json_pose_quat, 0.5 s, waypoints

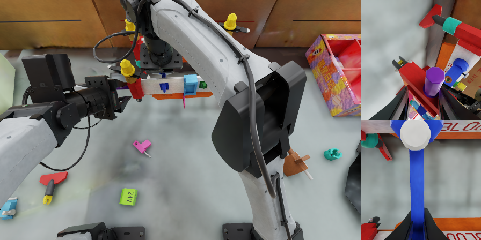R 437 44 144, 28 0 -96, 0 -100 0, 10. L 368 151 146, 66 -44 -61, 69 5 72, 36. Camera 80 6 553, 43 -1 -90, -3 -100 0
{"right": {"position": [0.437, 0.044, 0.144], "rotation": [0.002, -0.990, -0.002, -0.140], "gripper": 0.010}, "left": {"position": [0.368, 0.151, 0.146], "rotation": [0.426, 0.680, 0.585, 0.119], "gripper": 0.036}}

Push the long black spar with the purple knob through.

{"right": {"position": [0.434, 0.040, 0.144], "rotation": [-0.007, -0.990, -0.021, -0.138], "gripper": 0.000}, "left": {"position": [0.370, 0.158, 0.148], "rotation": [0.426, 0.679, 0.586, 0.122]}}
